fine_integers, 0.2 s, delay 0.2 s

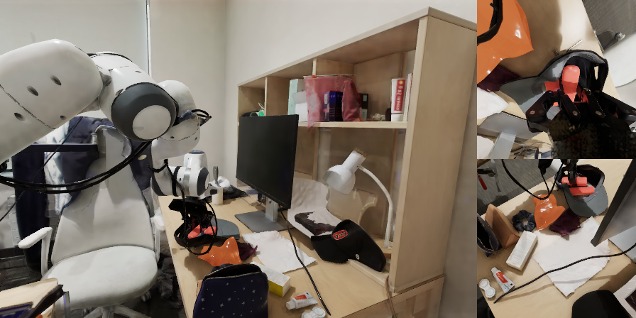R 587 356 37, 11 20 -97, -64 76 9, 37. Camera 226 -487 469, 55 83 -14, 84 -55 2
58692,35640,3742,-10034,27880,2305,3745

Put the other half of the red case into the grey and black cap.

58698,35531,3715,-9992,27902,2327,4860
